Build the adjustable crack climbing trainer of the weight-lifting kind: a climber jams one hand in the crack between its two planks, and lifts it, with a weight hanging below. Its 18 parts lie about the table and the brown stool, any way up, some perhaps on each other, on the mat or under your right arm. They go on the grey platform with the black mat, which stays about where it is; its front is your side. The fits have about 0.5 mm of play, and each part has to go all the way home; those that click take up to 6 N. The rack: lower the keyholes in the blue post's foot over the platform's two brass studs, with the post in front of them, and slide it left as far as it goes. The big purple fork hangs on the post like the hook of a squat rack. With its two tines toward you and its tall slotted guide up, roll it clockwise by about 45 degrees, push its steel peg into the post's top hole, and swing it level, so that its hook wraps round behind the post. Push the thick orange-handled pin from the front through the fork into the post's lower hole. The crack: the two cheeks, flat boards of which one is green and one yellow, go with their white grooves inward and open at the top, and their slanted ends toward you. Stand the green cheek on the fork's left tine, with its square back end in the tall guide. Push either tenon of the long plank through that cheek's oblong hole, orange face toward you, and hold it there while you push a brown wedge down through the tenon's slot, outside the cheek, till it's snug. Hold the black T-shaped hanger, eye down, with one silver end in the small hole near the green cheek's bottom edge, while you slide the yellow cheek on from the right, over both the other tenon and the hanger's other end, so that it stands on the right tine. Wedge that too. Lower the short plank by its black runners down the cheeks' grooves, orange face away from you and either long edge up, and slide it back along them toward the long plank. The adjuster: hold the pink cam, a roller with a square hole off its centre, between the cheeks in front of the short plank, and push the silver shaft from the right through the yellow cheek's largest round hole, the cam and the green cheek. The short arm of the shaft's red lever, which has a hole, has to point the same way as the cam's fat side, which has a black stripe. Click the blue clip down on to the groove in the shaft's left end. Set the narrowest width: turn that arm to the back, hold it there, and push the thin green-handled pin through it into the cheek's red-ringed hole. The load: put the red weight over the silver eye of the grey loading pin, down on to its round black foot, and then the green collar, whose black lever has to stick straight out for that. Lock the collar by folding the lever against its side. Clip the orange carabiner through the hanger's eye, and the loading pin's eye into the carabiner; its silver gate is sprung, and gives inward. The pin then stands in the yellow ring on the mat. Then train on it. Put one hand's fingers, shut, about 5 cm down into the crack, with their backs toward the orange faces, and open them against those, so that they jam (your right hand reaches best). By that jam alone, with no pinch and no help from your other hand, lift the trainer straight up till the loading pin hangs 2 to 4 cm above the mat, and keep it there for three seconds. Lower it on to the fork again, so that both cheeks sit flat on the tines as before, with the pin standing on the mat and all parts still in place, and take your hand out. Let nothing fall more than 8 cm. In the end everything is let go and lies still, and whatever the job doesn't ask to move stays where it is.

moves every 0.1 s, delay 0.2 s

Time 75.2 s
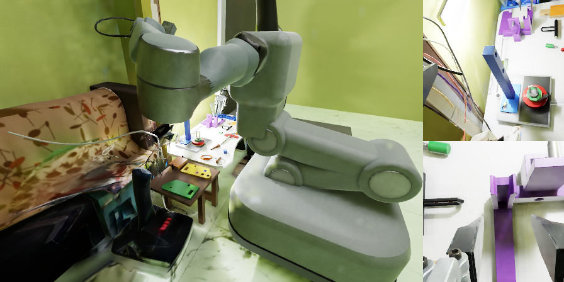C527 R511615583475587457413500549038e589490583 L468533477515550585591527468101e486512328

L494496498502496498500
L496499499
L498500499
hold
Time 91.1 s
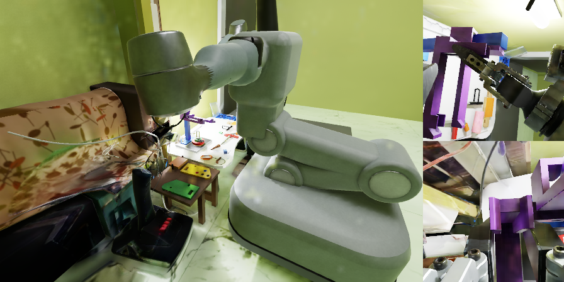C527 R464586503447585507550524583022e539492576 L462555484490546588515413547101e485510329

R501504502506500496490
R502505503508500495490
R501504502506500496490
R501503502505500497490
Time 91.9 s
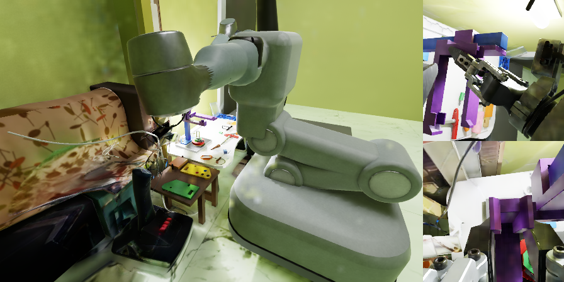C527 R465589505457587524551502586022e525491567 L462555484490546588515413547101e485510329

hold
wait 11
R500501500500500500514
R500500500500500500514
R504496498500500500512
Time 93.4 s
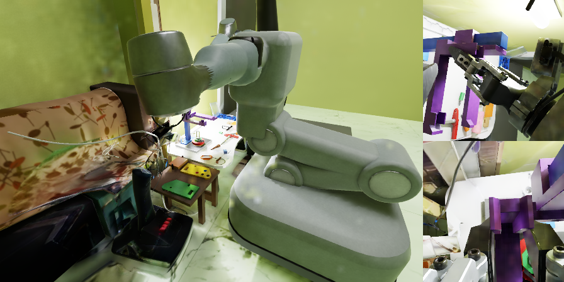C527 R465589505457587524551501586022e524490567 L462555484490546588515413547101e485510329

R509492496
R514487492
R518483490
R512488493
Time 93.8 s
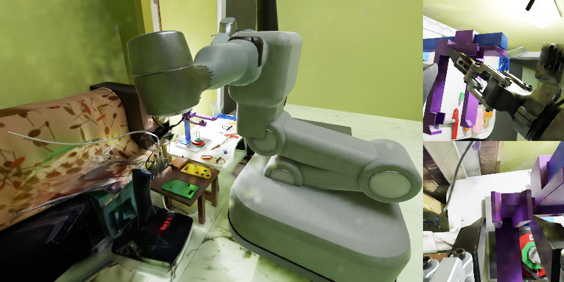C527 R467587504458587524552501586034e525489566 L462555484490546588515413547101e485510329

R504496497
hold
hold
hold
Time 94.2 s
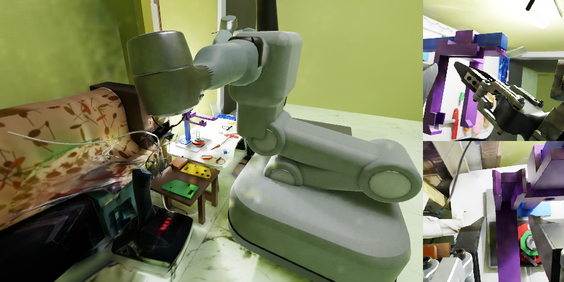C527 R470583502457587524551502586034e526487567 L462555484490546588515413547101e485510328

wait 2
R514502508498497497500 L494507491501500499500
R526503516496494494500 L488513482502500498500
R532503522495494493500 L481518476501498497500
R531505520495494493500 L489523487
R531507520495494493500 L498528499
R531507520495494493500 L506531505
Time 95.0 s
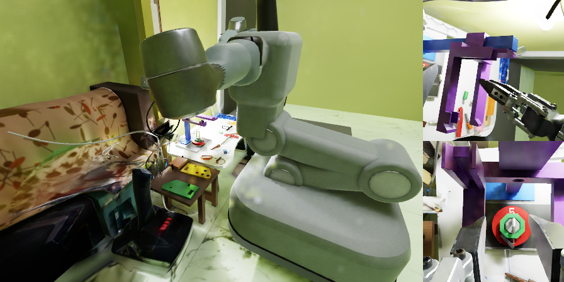C527 R480584508463591516544502590034e541489575 L458560478491544589513412545101e490510326

R530506521495494493500 L509527510
R529506521495494493500 L513523515
R529505522495494494500 L516520518499501500500
R529504522494495494500 L518517520
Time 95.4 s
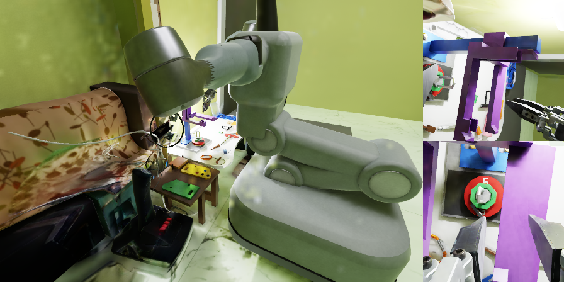C527 R492587516472596506535504593034e564492583 L460570481490545589512412546101e484510329

R528503523494495493500 L519514523499501501500
R527503524495495493500 L519513523e460496531
R526504525495495494500 L513508513e474492521
R528505526495495494500 L503503503
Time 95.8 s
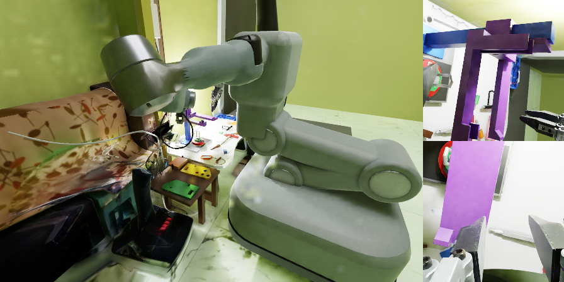C527 R504589525481598496527509596034e586495584 L466577490490545589514412546101e472512337

R515503515497498496500
R522503523498496494500e491395468
R530508531497496493500e479385455
R537511537497496492500e476405454
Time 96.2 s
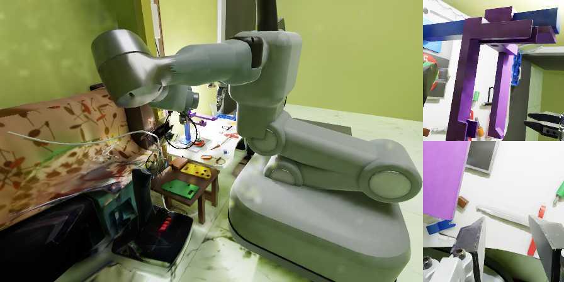C527 R511591529488599488520514597034e594485579 L468578492491546588514413547101e466510341

R539513539497496491500e477437463
R533518530497497492500
R527523520497497493500
R525524513496497494500e483504505
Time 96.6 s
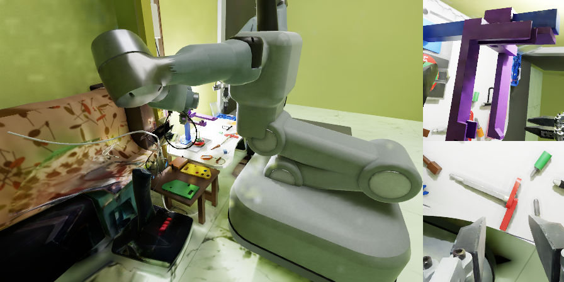C527 R524596541500598482512517598034e584456567 L468578492491546588514413547101e466510341

R523527511497497495500e477504505
R521530510497497495500
R519529506497497496500
R511519504498499498500e474501501
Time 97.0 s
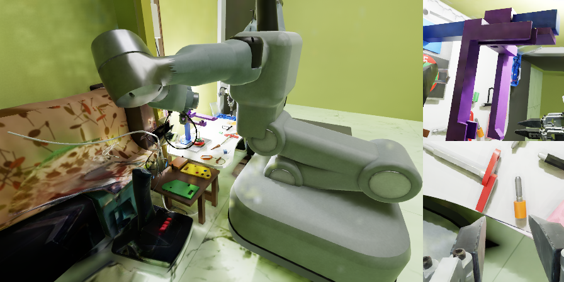C527 R534607545508597478508521597034e577457569 L468578492491546588514413547101e466510341

R508515502498499498500e467496496
R510515504500498497500
R510516503
R507513502499499499500e473500496
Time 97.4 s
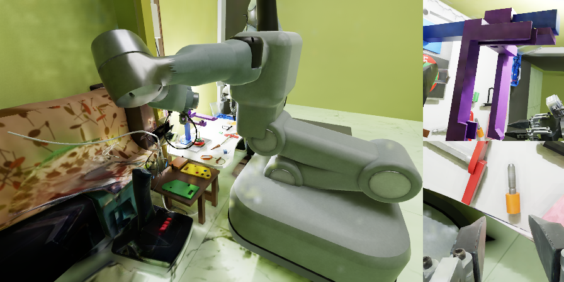C527 R537613546511596476506523597034e569459570 L468578492491546588514413547101e466510341

R505510501e468497493
R507508503500499498500
R506507501
R503506501e481501496
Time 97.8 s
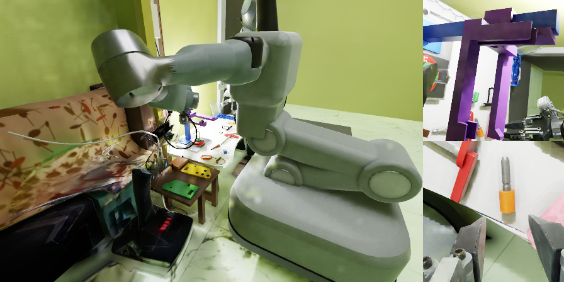C527 R539618547513596475505524597034e560460569 L468578492491546588514413547101e466510341

R502505501499499499500e478500494
R505505502
R504506502
R502503501
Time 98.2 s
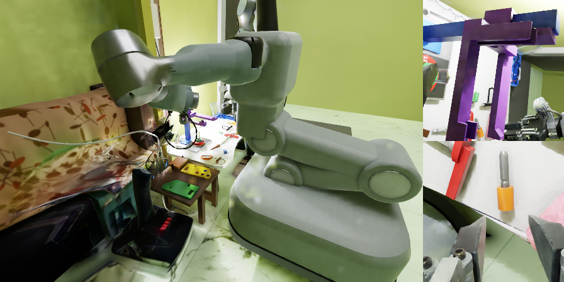C527 R541620547514596475505525597034e554460568 L468578492491546588514413547101e466510341

Re494500498
Re494499497
hold
hold
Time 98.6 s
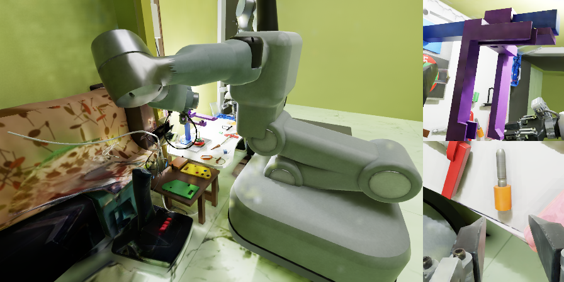C527 R541621548514596475505525597034e552461568 L468578492491546588514413547101e466510341

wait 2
R502515495
R504529491
R505522490
R503516493
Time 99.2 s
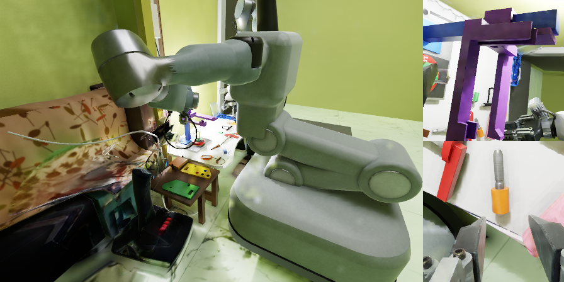C527 R542625547514596475505524597034e550464569 L468578492491546588514413547101e466510341

R501516495
R502514496
R501510497
R499505499500501500466
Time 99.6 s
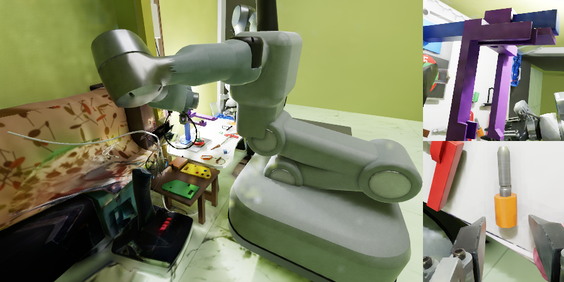C527 R543632544515596475505525597034e547471572 L468578492491546588514413547101e466510341

R499501499500501500466
R499500500500500500477
R499500500500500500484
R499500500500500500484
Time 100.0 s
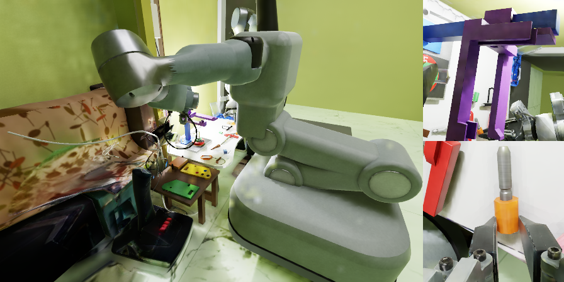C527 R544634544515596474506525597017e547473572 L468578492491546588514413547101e466510341

R500500499500500500484
R500496499
R500492499
R500482499
R500475499
R490465493497502502490e520471489
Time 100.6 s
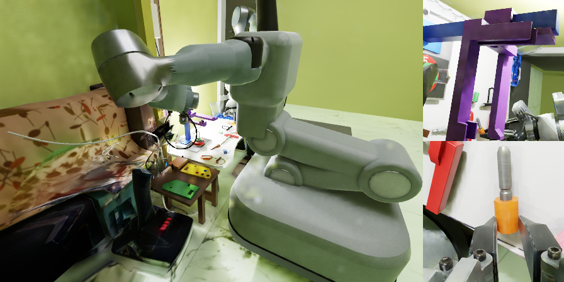C527 R543632544515596475506525597017e548470572 L468578492491546588514413547101e466510341

R481458487495505503490e523467486
R473456484494507504490
R472457483494507504490
R470460482494507505490
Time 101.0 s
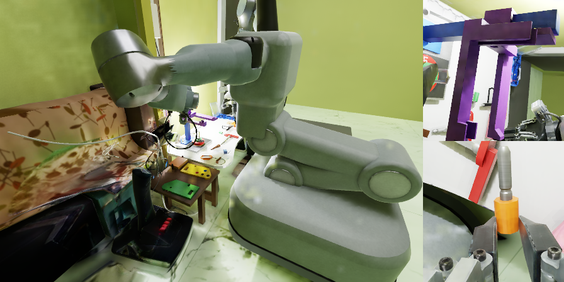C527 R538618540511594469510530595017e554459567 L468578492491546588514413547101e466510341

R468462480494508505490e505475479
R465466478493508505490e498479480
R464470478492508505490
R467477479493508505490
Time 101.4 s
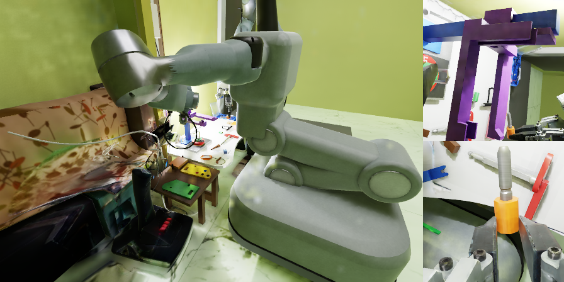C527 R524600531499591458520541589017e560449560 L468578492491546588514413547101e466510341

R469481482494507505490e494492490
R473484483494506504490e490493489
R473488483494506504490
R471490482494507504490
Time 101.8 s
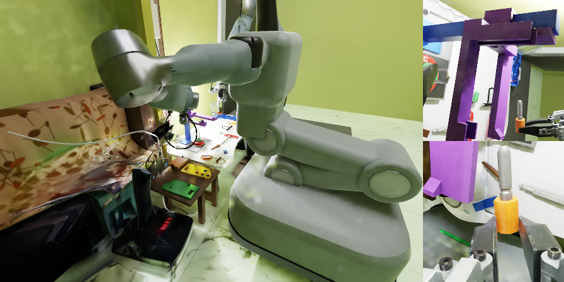C527 R512592524489586450526551582017e559446556 L468578492491546588514413547101e466510341

R472490482494507504490
R472495482494507505490
R471501481493507505490
R474503481493507503490
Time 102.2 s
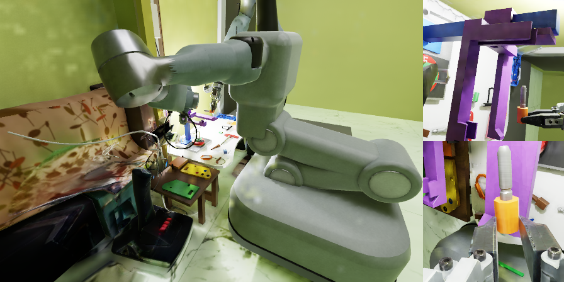C527 R500588517479581445531559574017e556446556 L468578492491546588514413547101e466510341

R484502488496504502490
R488505491497502502490
R487507492497503502490
R488508492497503502490e503519517
